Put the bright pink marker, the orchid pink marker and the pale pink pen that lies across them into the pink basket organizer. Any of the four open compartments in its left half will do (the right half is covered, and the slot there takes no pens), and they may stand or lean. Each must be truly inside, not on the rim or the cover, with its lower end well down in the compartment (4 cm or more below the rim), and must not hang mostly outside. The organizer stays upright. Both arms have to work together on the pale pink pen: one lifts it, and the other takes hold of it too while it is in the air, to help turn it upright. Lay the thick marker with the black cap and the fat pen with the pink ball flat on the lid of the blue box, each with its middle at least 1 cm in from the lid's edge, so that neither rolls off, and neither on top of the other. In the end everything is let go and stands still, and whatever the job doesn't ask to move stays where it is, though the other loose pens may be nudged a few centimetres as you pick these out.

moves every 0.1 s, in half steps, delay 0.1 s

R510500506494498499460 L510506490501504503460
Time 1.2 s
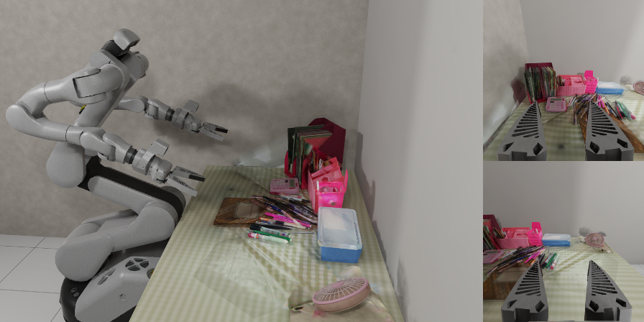C520 R464661633591539487486499401118e308606672 L482654760593535489489497401119e320606782

R519500511485494498460 L519512478503510504460
R542498523470488497460 L544524454508522507460
R561496534457484495464 L562536434509530512460
R580494545445480492474 L582538415513538514460
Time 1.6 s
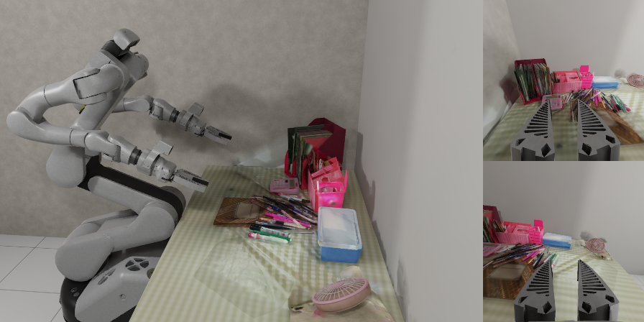C520 R469662636592536486492483402056e310611668 L487660754589541481479500402053e329616788

R589494550439478491494 L594538406515544515482
R594492550436476492500 L601540405516544513500
R596492549436476492500 L605538410517544511500
R597490547434478491500 L602540410516544513500
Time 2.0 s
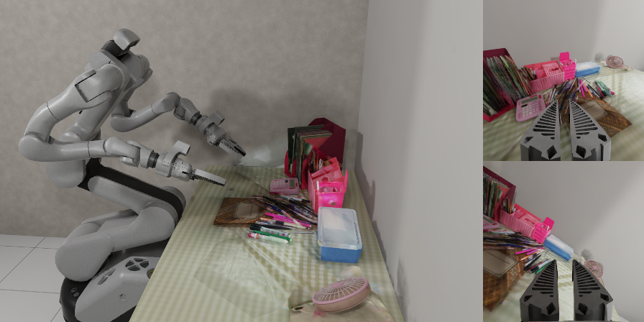C520 R485663647596526487505443418038e319627655 L503672734573555460450504413024e367639801

R596490546434478491500 L604538416517542514500
R596490546436476492500 L606538420517542514500
R597490544436476492500 L611536424518542512500
R597488544435478489500 L612532430517538511500
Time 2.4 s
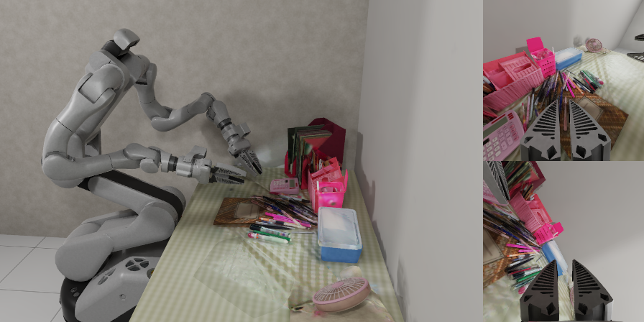C520 R503663657598517494513412455038e336641643 L519686714548569446424502435024e413637807

R597488544435478489500 L614526431513534510500
R586490539440480492500 L601528437509526505500
R578488537448482491500 L589532442506518501500e602448431
R556490527464488494500 L557538447503508499500
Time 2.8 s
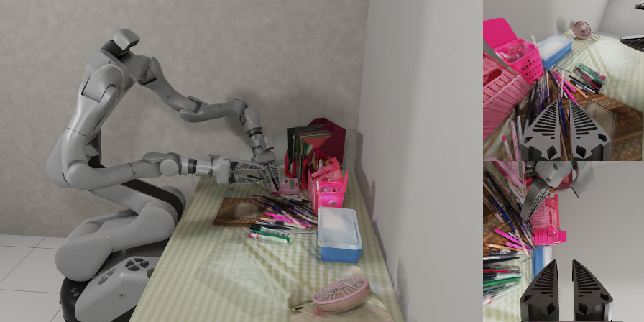C520 R520663666599511503511401499038e355649635 L535698699528578443411499455024e445624798

R537492516477492496500 L542536457
R517494510489496499500 L520534468
R507496504 L510522478
R503498504 L506508490
